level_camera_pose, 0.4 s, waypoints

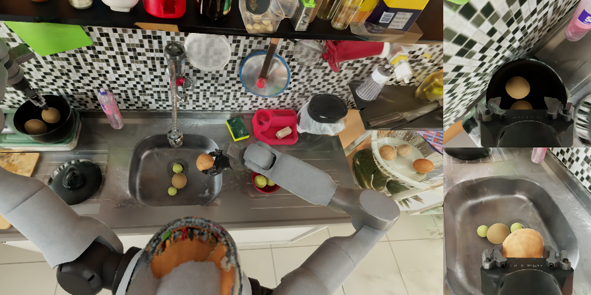R 31 944 455, -58 77 27, 29 -12 95, 68. L -599 811 615, -8 98 20, 77 18 -61, 84. Camera 1113, 10 87 49, 99 -11 0
R508736364442577527529488595068 L350703404492598520577518439084

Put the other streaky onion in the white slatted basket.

R544727373450579536553495585028 L350703404492598520577518439085
